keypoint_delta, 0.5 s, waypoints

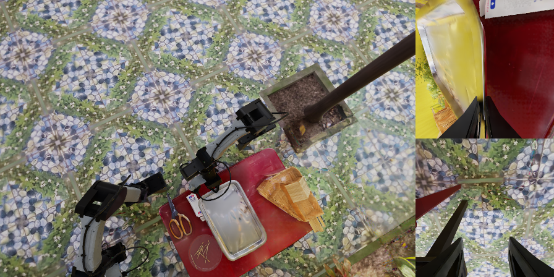R -369 1001 -256, 0 100 1, -90 1 -44, 49. L 34 1026 -8, 30 69 -66, -39 72 58, 8. Camera 1116, 0 98 22, 100 0 0

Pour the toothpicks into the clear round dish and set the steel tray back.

R500500500496500498504499502 L520517504542463483531470496
